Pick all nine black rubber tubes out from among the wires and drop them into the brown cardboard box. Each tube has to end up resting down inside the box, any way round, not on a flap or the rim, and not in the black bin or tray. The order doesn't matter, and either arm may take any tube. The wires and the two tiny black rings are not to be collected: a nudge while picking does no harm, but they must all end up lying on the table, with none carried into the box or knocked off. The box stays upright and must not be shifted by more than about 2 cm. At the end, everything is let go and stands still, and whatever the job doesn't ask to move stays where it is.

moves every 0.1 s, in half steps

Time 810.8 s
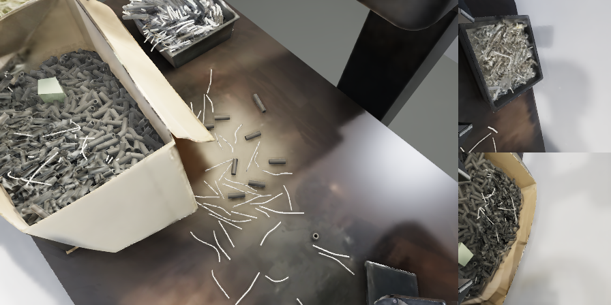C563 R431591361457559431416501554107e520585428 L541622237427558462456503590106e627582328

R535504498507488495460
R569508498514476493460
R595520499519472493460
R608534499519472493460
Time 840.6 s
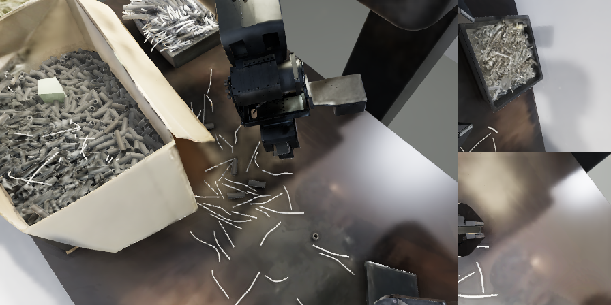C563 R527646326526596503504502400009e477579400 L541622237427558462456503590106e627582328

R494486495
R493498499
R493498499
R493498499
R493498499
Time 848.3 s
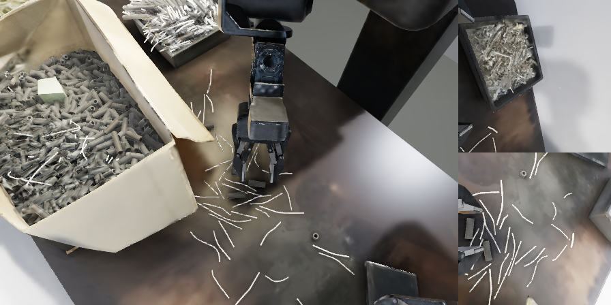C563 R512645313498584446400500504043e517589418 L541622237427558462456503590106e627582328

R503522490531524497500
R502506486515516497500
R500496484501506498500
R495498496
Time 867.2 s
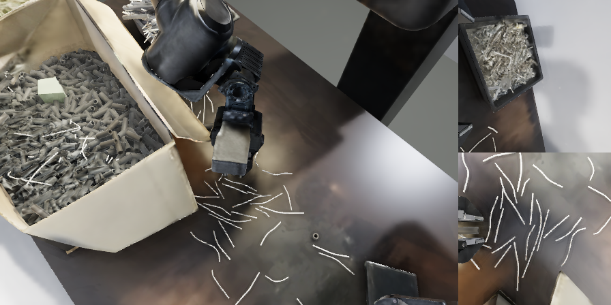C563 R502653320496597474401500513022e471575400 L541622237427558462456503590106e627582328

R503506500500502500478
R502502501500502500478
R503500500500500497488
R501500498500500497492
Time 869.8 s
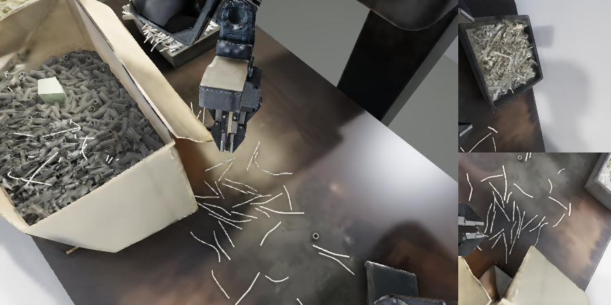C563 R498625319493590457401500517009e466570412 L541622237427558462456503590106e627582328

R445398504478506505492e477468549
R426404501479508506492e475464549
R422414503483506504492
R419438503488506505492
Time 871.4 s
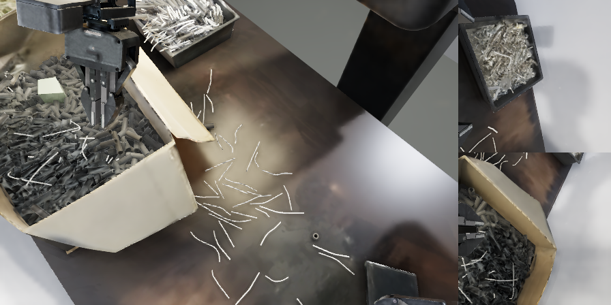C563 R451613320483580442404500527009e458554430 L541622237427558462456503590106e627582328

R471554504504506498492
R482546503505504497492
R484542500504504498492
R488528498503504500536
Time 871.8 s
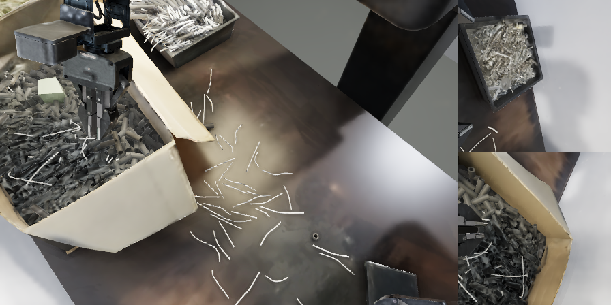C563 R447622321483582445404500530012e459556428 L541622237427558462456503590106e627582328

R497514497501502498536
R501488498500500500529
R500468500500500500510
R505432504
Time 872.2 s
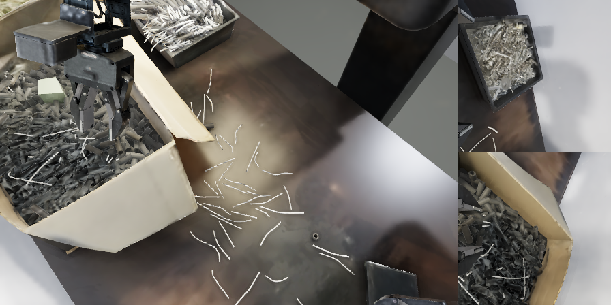C563 R449621321484583446405501530043e458557428 L541622237427558462456503590106e627582328

R509408511e494482513
R503434505e499492510
R497476500
hold
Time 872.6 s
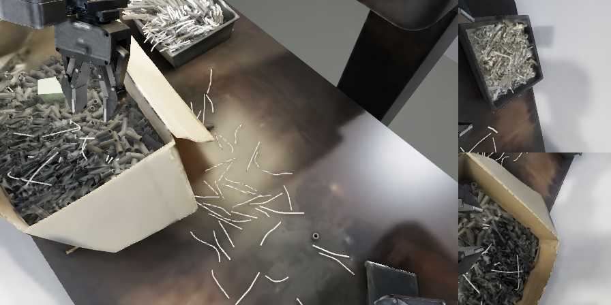C563 R450609322483582446405500530043e458555429 L541622237427558462456503590106e627582328

hold
hold
R520488522496512502500
R541476542495522503500
R568492565497522500500
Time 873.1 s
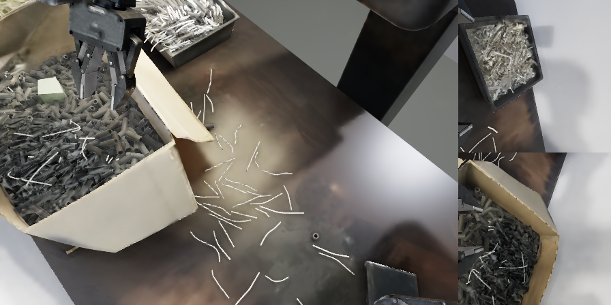C563 R454606327475580445408499540043e460554436 L541622237427558462456503590106e627582328

R579506574496524499500
R585528579496524499500
R587544580498522499500
R586562577500522497500e569512561
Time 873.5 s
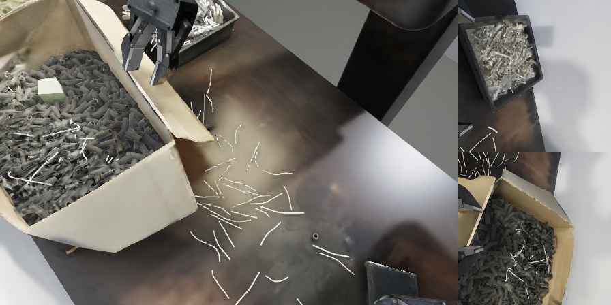C563 R468609340463576446417499556043e470552449 L541622237427558462456503590106e627582328

R583572575500524497500e579524553
R579582568498526496500
R576590561498524496500
R562602554500524497500
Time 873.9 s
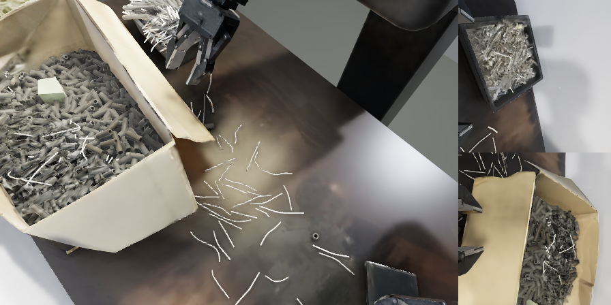C563 R479624352452573451428499570043e485558456 L541622237427558462456503590106e627582328

R551608545500526497500
R529602527498526499500
R512596510498526499500
R496572499499526502500e580550473
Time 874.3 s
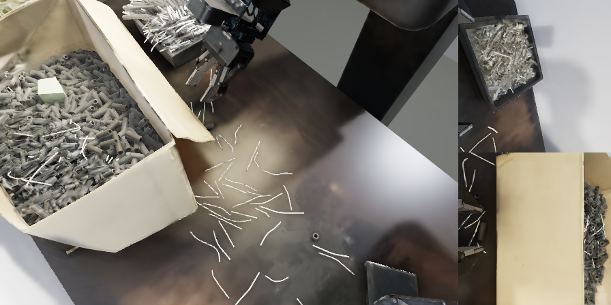C563 R483641356445572459440500580043e499566456 L541622237427558462456503590106e627582328

R488550490497526503500e573546469
R492524494497518503500
R498508499499506502500
hold
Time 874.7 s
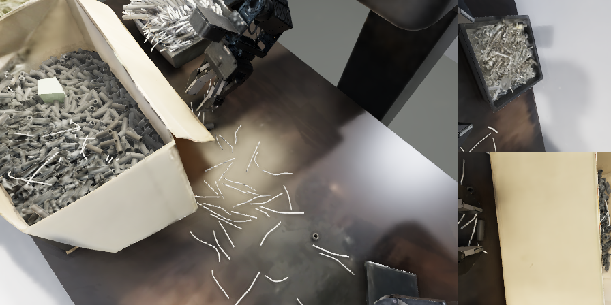C563 R482647355439570464450500586043e508572452 L541622237427558462456503590106e627582328

hold
hold
R488512493
R477522486
R470520483
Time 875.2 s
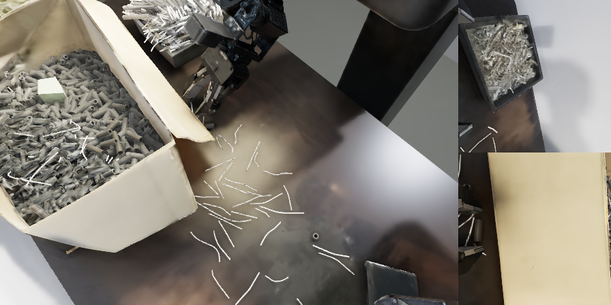C563 R480650354439571464450500586043e508573450 L541622237427558462456503590106e627582328

R472518484
R481512489
R488506493
R495502493500498500460
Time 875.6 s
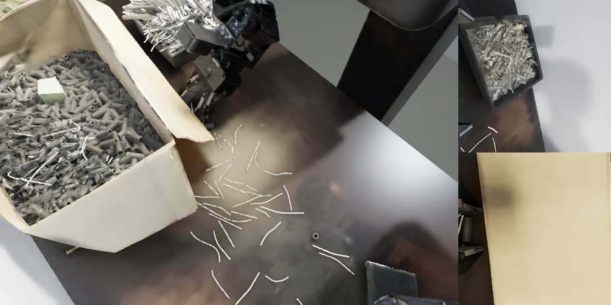C563 R477652352439571464449500586037e507574448 L541622237427558462456503590106e627582328

R497500495500498500460
R497500497500500500468
R498500499500500500470
R498500499500500500470
R498500499500500500470
R512486507
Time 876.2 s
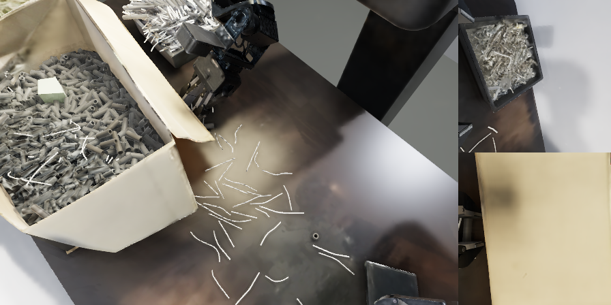C563 R477652352439571464449500586031e507574449 L541622237427558462456503590106e627582328

R527474517
R549460528
R561454536
R543472523e521478528
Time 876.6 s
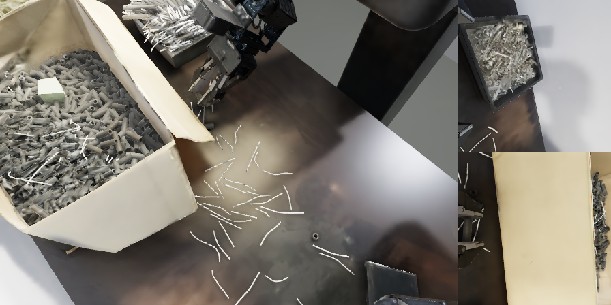C563 R483645356438570464449500586031e508570453 L541622237427558462456503590106e627582328

R519492511e517490511
R505500504
hold
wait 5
R493466499494490510490
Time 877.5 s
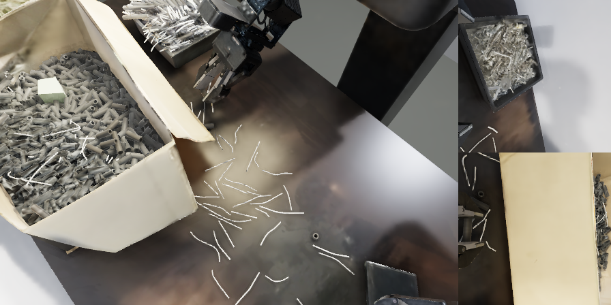C563 R486643357438569463448500585031e509568456 L541622237427558462456503590106e627582328

R484432497486482520490
R474410497485478521490
R468402494485476521490
R451400487486476520490e440440531
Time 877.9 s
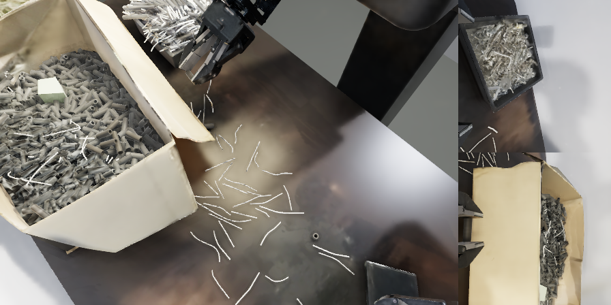C563 R480624355436555446436501576031e500559461 L541622237427558462456503590106e627582328

R442408485489478517490e435438524
R430416481490478512490
R424424473492476509490
R422442471496480507490
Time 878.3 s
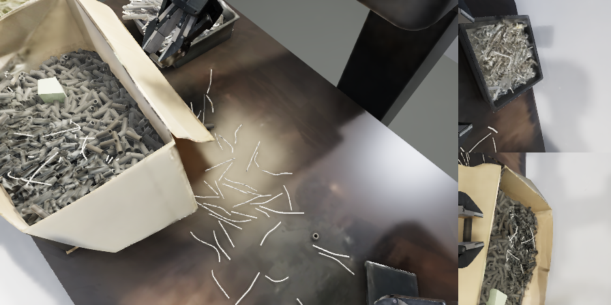C563 R467610351443548433425501566031e485547464 L541622237427558462456503590106e627582328

R426456470498484506490
R431466471499484504490e451462487
R428478468500484503490e459470487
R425492471504486501490
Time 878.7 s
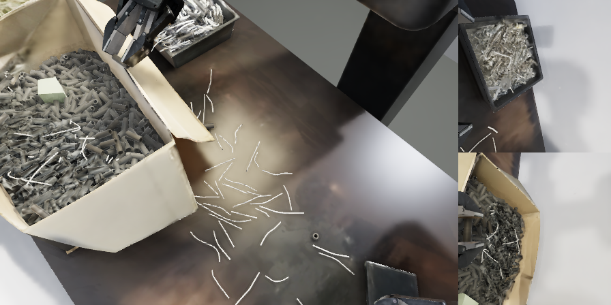C563 R454605345451548427417502556031e475541461 L541622237427558462456503590106e627582328

R423496470507486501490
R426506470508486499490
R428520471508486499490
R429526469508488499490
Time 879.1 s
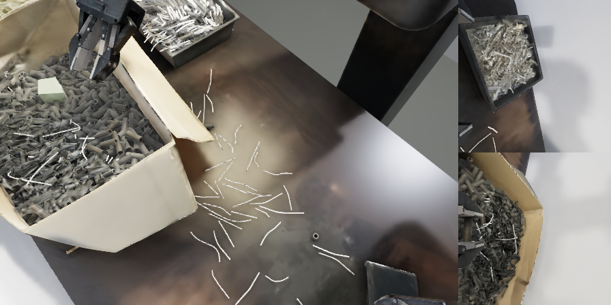C563 R443609340460554426412501548031e471541458 L541622237427558462456503590106e627582328

R441538474512486495490
R452548476515484494490
R462540484513488497490e496540468
R475532487515488494490
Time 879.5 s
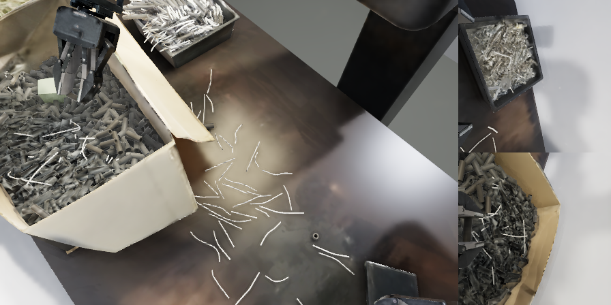C563 R435620337472565429407500536031e469549451 L541622237427558462456503590106e627582328

R485534490522482492490
R485518490514488496514
R486500488502498501514
R495484496499500502512
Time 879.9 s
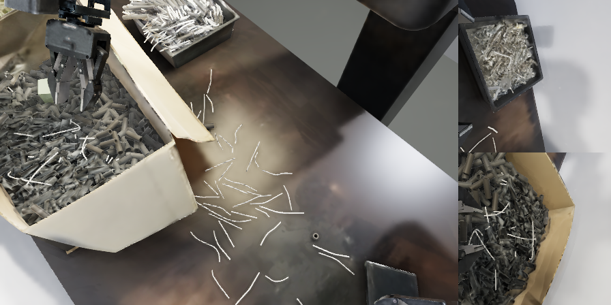C563 R433624335479571432405500530041e467551447 L541622237427558462456503590106e627582328

R500468500
R506434508
R516412516
R508442512
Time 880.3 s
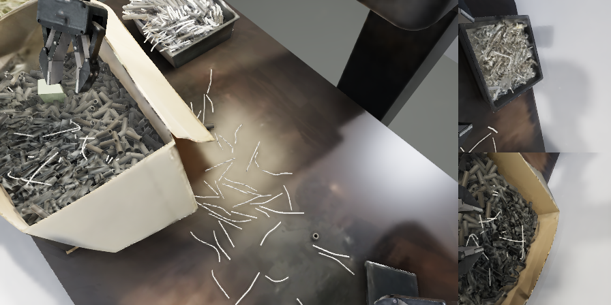C563 R435611336479570432405501530043e465544450 L541622237427558462456503590106e627582328

R501484508e502492507
R501502506e504508501
hold
hold
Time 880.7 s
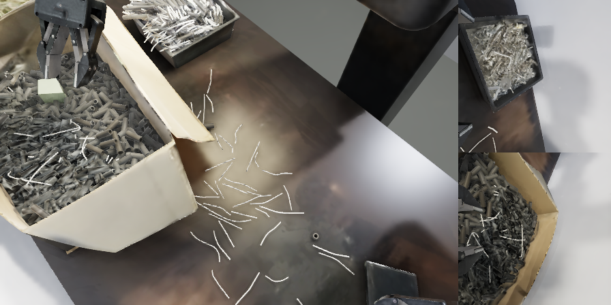C563 R435610337479570432405500530043e465543451 L541622237427558462456503590106e627582328

hold
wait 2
R530484504504510498478
R558470509505520497478
R591478513504520498484
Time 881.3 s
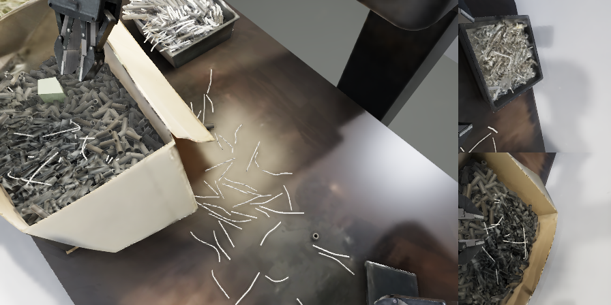C563 R443606339472572437408499540024e466544452 L541622237427558462456503590106e627582328

R605496520506520499500
R620520519505520494500
R618532518504520493500e563574506
R615548515504522493500e580584501
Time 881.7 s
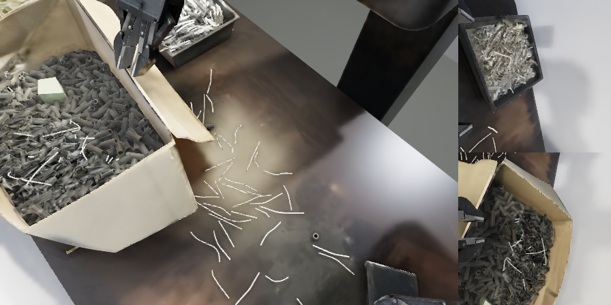C563 R460609342464574444415498552021e473551454 L541622237427558462456503590106e627582328

R612558516503522490500
R606568513503522490500
R598576514505522491500
R589590512505522491500
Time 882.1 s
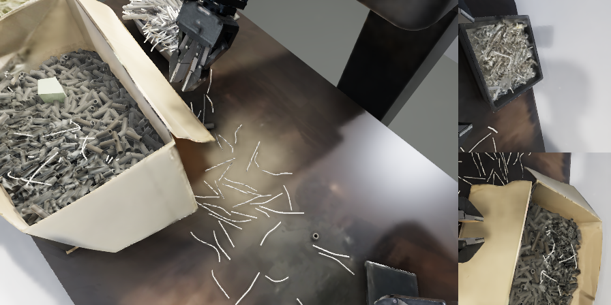C563 R479621345457577452424498565021e490565453 L541622237427558462456503590106e627582328

R579598509505522491500e607552485
R560602506506524490500e599546478
R544600503505526488500
R521578500504524493500
